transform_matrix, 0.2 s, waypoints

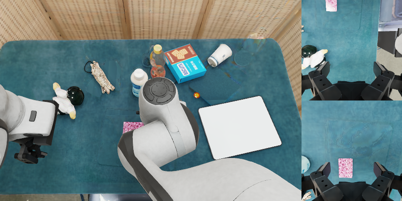R 394 -50 148, 1 1 -100, -100 1 -1, 85. L 329 244 304, -2 0 -100, -100 2 2, 85. Camera 218 -29 867, 36 -2 -93, -1 -100 2
right matrix: -0.010 -1.000 0.011 0.394 -1.000 0.011 0.010 -0.050 -0.010 -0.011 -1.000 0.148; gripper: 0.085
left matrix: -0.024 -0.999 -0.022 0.329 -1.000 0.023 0.003 0.244 -0.002 0.022 -1.000 0.304; gripper: 0.085

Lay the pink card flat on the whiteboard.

right matrix: -0.012 -1.000 -0.002 0.411 -1.000 0.012 0.008 -0.008 -0.008 0.002 -1.000 0.108
